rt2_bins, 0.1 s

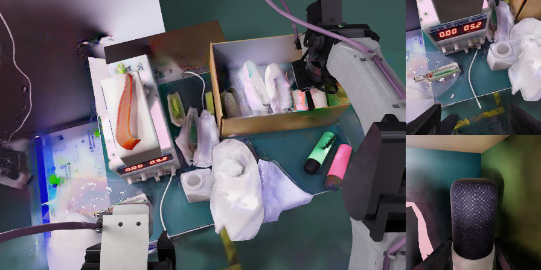R 547 -232 49, 32 -23 -92, 18 -94 30, 34. L 150 97 223, 62 6 -78, 9 -100 -1, 56. Camera 149 -4 660, 36 6 -93, 7 -100 -3

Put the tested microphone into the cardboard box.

0 127 129 126 128 131 127 255 128 128 128 128 128 128 94
